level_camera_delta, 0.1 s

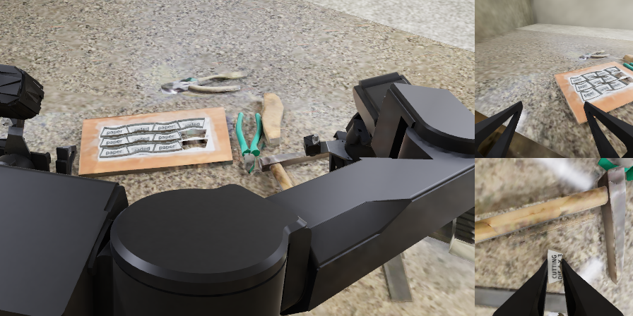R 178 788 663, -33 94 -5, -10 1 99, 22. L -351 735 715, 19 36 91, 98 -2 -20, 99. Camera 803, 0 73 68, 100 0 0

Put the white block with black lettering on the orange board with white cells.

R500500500500500501478 L500500500
